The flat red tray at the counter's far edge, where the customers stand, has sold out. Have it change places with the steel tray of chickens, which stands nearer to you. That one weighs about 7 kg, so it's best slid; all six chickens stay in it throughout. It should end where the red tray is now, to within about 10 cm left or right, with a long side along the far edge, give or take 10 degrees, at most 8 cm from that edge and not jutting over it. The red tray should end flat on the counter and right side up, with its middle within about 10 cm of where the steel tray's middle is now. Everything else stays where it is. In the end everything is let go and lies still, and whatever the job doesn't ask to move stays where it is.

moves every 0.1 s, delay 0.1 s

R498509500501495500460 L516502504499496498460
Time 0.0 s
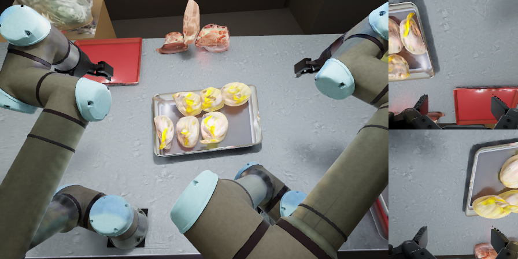C557 R593632387500588548400499501088 L419632385500588548400500500087

R497518501502490500460 L533505507499493497460
R495528501503484500460 L552508512498489495460
R495531502503482499462 L558509513498488495462
R493536502504480499477 L567511515497485494477
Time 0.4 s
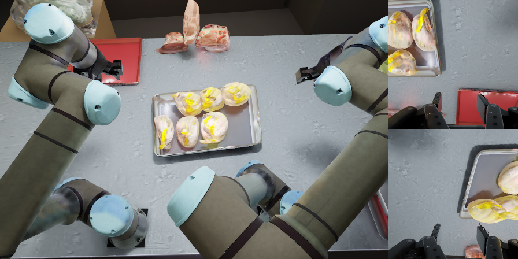C557 R591641388491586550401499484045 L435634389499589546401505488044

R493538502504479499486 L571510516498484493486
R493539502504478500500 L573511517498484493500
R493539501504477500500 L573511517498484493500
R493540501504477500500 L573510517498484493500
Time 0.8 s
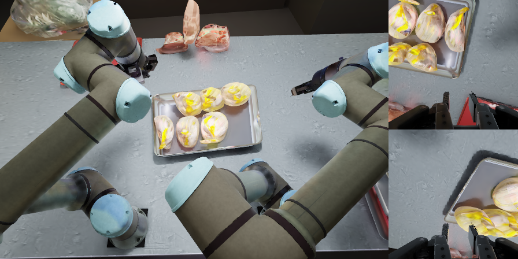C557 R588655388478584550409501458031 L460638396498590543406513468030

R493540501504478499500 L573510517498484493500
R493540502504478499500 L573510517498484493500
R493540502504478499500 L574511516497484493500
R493540502504477500500 L574511516497484492500
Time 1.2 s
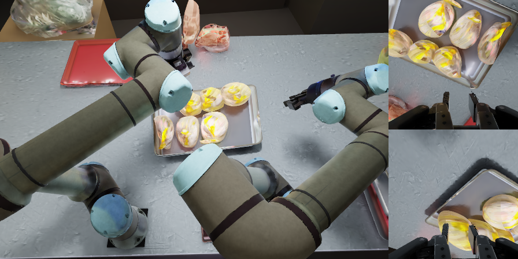C557 R586669389465582546425505434031 L487642403498591540416520449030

R493540501504477500500 L574511516498484492500
R493540501504477500500 L573511517498484493500
R493540501504478499500 L573510516498484493500
R493540502504478499500 L574511517497484493500
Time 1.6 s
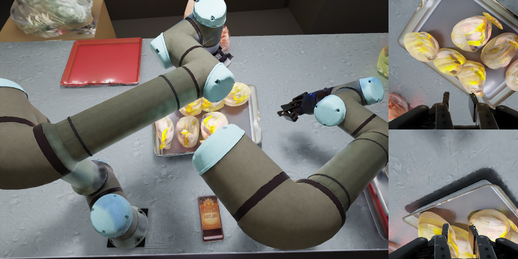C557 R583684389453580538447509416031 L513646410498593537431526433030

R493540501504478499500 L574511516497484493500
R493540501503477500500 L574513517497484493500
R493540501503478500500 L573514516498484493500
R493536501503480500500 L571519518497484494500
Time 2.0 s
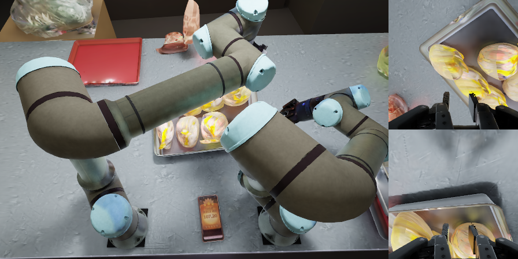C557 R581699389444578527473513405031 L540650417500594534449529419030

R494532501504482499500 L570522520497484494500
R495526500503485499500 L566530523496484495500
R496523500502487500500 L563535523496484496500
R498513500501493500500 L554544526495485498500
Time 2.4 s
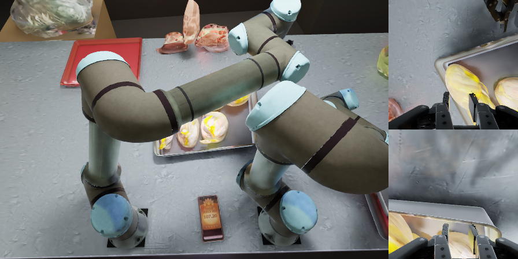C557 R579708389440578519490517402031 L561658425500595531466529411030

R500505501501497500500 L548551528494485499500
L538559530494486501500
L532562530493487501500
L523566528493489503500
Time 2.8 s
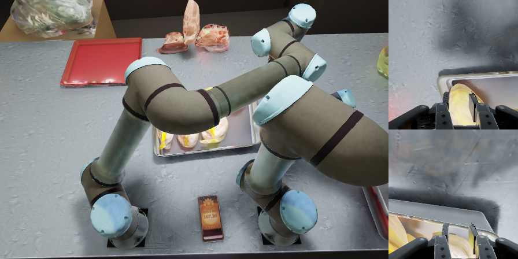C557 R579710390439577517495518402031 L579679437495597523485522404030

L517568526493491503500
L507566519494493505500
L501562515494495505500
L496551509494497505500
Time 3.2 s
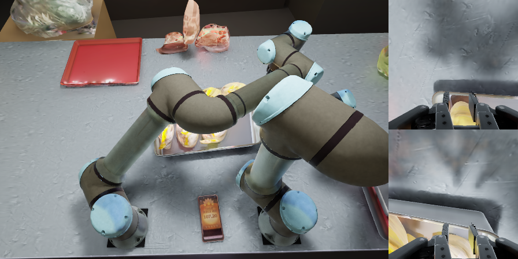C557 R579710390439577517495518402031 L583703444488598514494513401030

L495543508495498504500
L496524504497499503500
L498511502
hold
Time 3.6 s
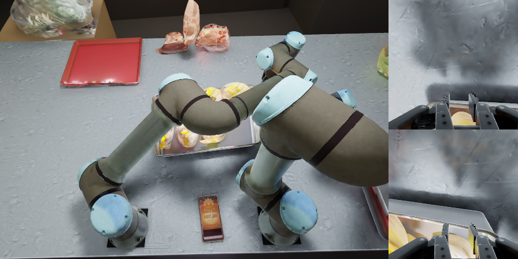C557 R579710390439577517495518402031 L581713446485598509495508400030

hold
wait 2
R498512500 L502511500498500501500
R497525500 L503521500496500501500
R493534500 L502527500496500501500
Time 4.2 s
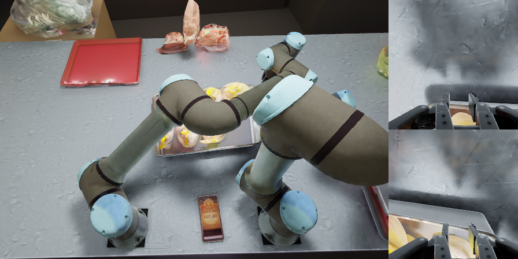C557 R578712390439577517495518402031 L582715446484598508495507400030

R492534501 L499527500497500501500
R489527501 L497522500
R488520501 L496520500
R489509501 L494510501
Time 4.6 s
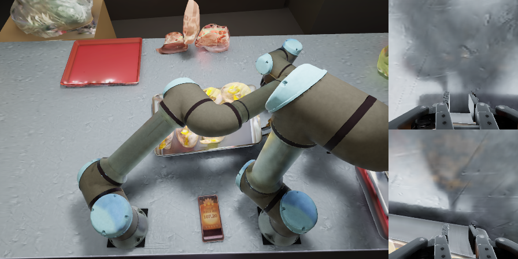C557 R575724390439577517495518402031 L581726446483598504495503400030

R491504501 L494502501
R494501501 L494496501
R494501500 L495497501
R495500500 L495497501
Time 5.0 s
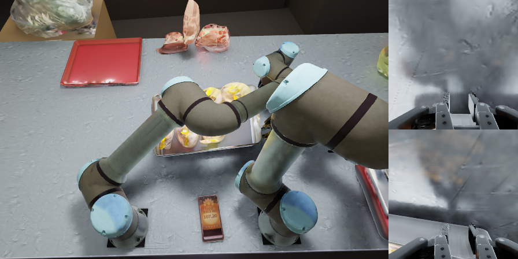C557 R572725390439577517495518402031 L579727446483598504495503400030

R494500500 L494497501
R492500500 L494497501
R491500500 L493497501
R490500500 L492497501
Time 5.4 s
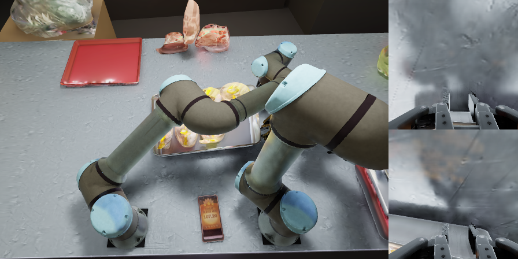C557 R570725390439578517495518402031 L577727446483598504495503400030

R488500500 L490497501
R486500500 L487497501499499500500
R483499500500499500500 L485497501
R481499500 L481497500
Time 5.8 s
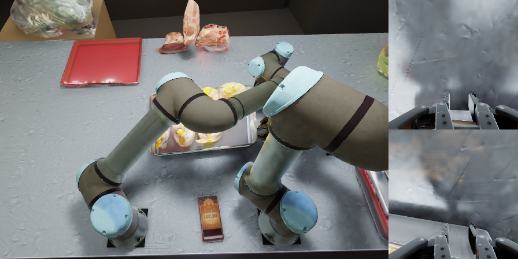C557 R566725390440578517495518402031 L573727446482598503496502400030

R478499500 L480497500499500500500
R476500500 L476497500499500501500
R475500500 L474497501
R474500500500499501500 L473497500499499502500
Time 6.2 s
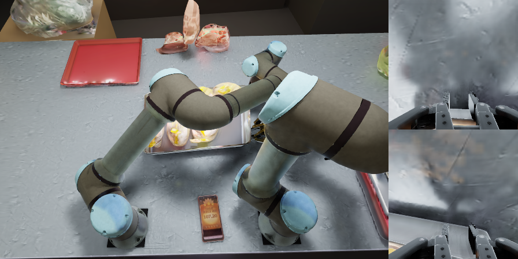C557 R559725389440578517496518402031 L566727445482598502496501400030

R475500500 L473497501
R474500499 L473497501499499502500
R474500499 L472497501
R474500499499499500500 L472497501499499502500
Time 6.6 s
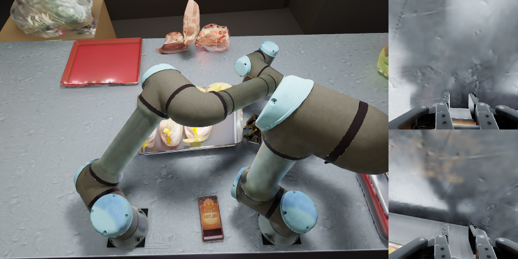C557 R549725389439578516496518402031 L555727445480598500497500400030

R474500500 L472497501
R474500499 L472498501499499502500
R475500499 L472497501499500502500
R475500499 L473497501
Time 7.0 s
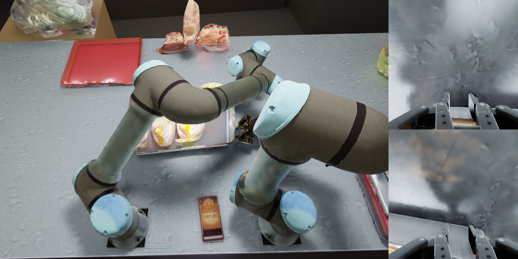C557 R540725388439578515497517402031 L546727445477597499498498400030

R474500499500499500500 L473497500499500502500
R474500499 L472498500
R474500499 L472498500499499501500
R474501499 L472498500
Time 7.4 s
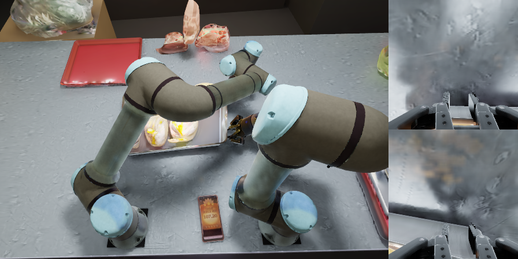C557 R532725388439578515498517402031 L536727444476597497498497400030

R474500499500499501500 L473497501499499500500
R474500499 L473497500
R474500499 L473497500499499500500
R474500499 L472498499
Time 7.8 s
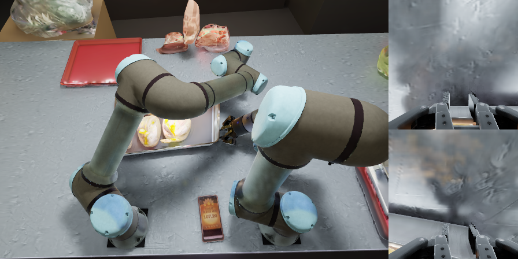C557 R522725387439578515498517402031 L527726443476597496499495400030

R474500499 L472498500498499500500
R474500499500499500500 L472498500
R474500499 L473498500
R475500499 L473498499
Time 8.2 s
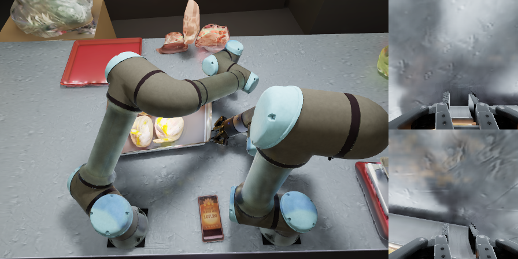C557 R513725387439578514499517402031 L517726443476597494499493400030

R475500499 L473498500499499500500
R474500499500499500500 L472497500
R474500499 L472498500
R478500499 L477498499
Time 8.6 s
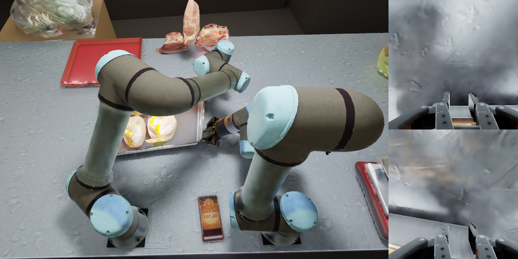C557 R504725386439578514500517402031 L508726442476597493500492400030

R483500500 L481498500
R491500500 L490498500
R496499501 L494498501
L499498501
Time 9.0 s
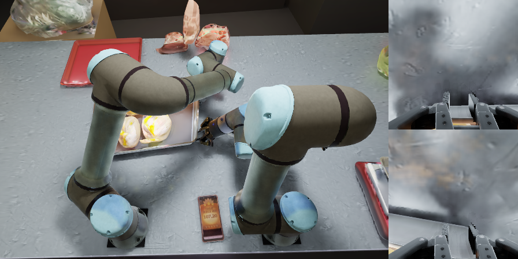C557 R500725385439578514500517402031 L503726442476597493500492400030

L499498501
L499498501
L499498501
L499498501
L499498501
L499498501
L499498501
L499498501
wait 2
R504500507500501500500 L506498511502495503492
R509500514500503500500 L513498521504491506492
